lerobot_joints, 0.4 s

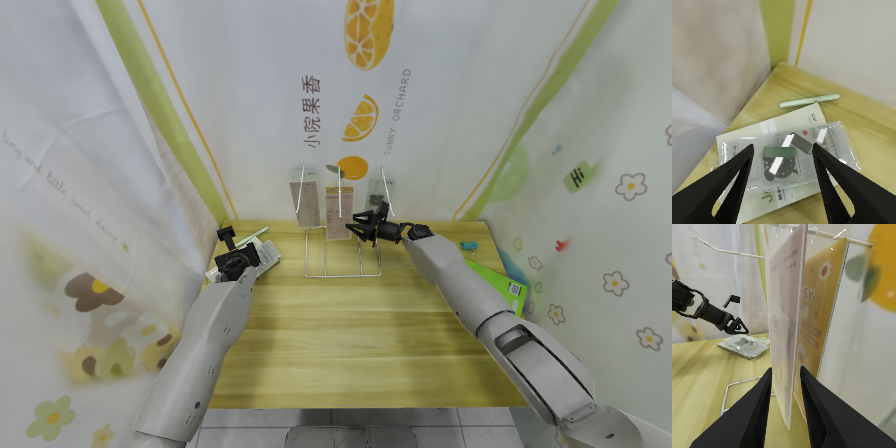R joints -28 -15 33 51 -28 19 57, 686 8 154, 31 95 1, 95 -31 0, 33. L joints 1 23 -12 -91 51 29 -44, 607 363 86, 66 34 -67, 45 -89 -1, 69. Torso joints -213. Base. Head 0 53. Camera 161 60 828, 61 -1 -79, -1 -100 0
{"right_j1.pos": -28.2, "right_j2.pos": -14.8, "right_j3.pos": 33.2, "right_j4.pos": 51.3, "right_j5.pos": -28.2, "right_j6.pos": 19.2, "right_j7.pos": 56.7, "right_grip.pos": 36, "left_j1.pos": 0.6, "left_j2.pos": 23.4, "left_j3.pos": -11.7, "left_j4.pos": -90.8, "left_j5.pos": 50.6, "left_j6.pos": 29.1, "left_j7.pos": -44.4, "left_grip.pos": 76, "t1.pos": -213.4, "forward.pos": 0.0, "left.pos": 0.0, "turn_left.pos": 0.0, "pan.pos": 0.0, "tilt.pos": 53.1}

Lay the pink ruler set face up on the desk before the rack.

{"right_j1.pos": -28.3, "right_j2.pos": -14.1, "right_j3.pos": 33.5, "right_j4.pos": 51.1, "right_j5.pos": -27.9, "right_j6.pos": 19.2, "right_j7.pos": 56.2, "right_grip.pos": 38, "left_j1.pos": 0.2, "left_j2.pos": 20.2, "left_j3.pos": -9.2, "left_j4.pos": -92.9, "left_j5.pos": 48.1, "left_j6.pos": 32.0, "left_j7.pos": -44.8, "left_grip.pos": 77, "t1.pos": -213.4, "forward.pos": -0.1, "left.pos": 0.0, "turn_left.pos": 0.0, "pan.pos": 0.0, "tilt.pos": 53.1}
